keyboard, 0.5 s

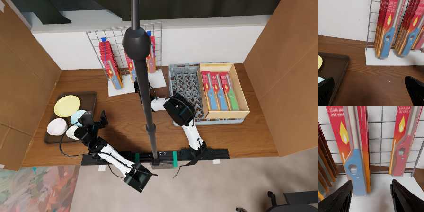R -129 787 656, -20 10 97, 98 3 20, 49. L -372 776 393, -10 13 99, 99 -12 11, 91. Camera 976, -1 87 49, 100 1 0

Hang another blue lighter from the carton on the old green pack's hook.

R> d63 r4 s13 k11 e1 l2
